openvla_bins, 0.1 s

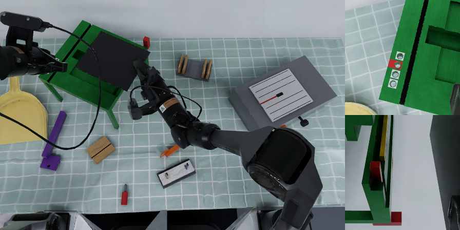R -89 -132 729, -55 -78 29, 2 -35 -93, 4. L -294 -134 662, 8 -22 97, 98 22 -3, 0. Camera 847, 3 -37 -93

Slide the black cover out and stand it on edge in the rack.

129 127 128 127 127 130 0 128 128 128 128 128 128 0
